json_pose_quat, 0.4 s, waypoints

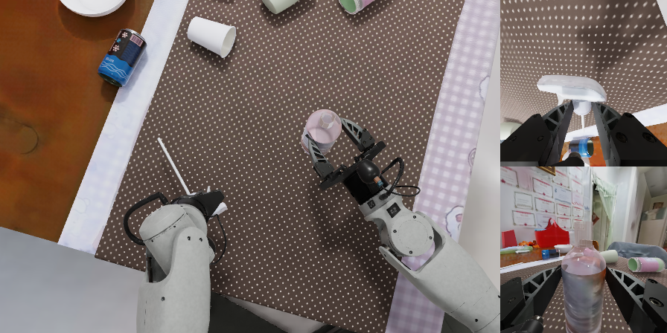R 548 -106 132, 100 9 -1, 9 -100 0, 64. L 552 185 79, 33 -16 -93, -2 98 -17, 31. Camera 388 144 1068, 17 -9 -98, -50 -87 0
{"right": {"position": [0.548, -0.106, 0.132], "rotation": [0.034, -0.709, -0.033, -0.704], "gripper": 0.064}, "left": {"position": [0.552, 0.185, 0.079], "rotation": [0.164, -0.024, 0.982, -0.085], "gripper": 0.031}}

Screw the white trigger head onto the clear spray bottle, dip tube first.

{"right": {"position": [0.535, -0.089, 0.140], "rotation": [0.049, -0.705, -0.045, -0.706], "gripper": 0.024}, "left": {"position": [0.542, 0.161, 0.132], "rotation": [0.103, -0.144, 0.972, -0.154], "gripper": 0.000}}
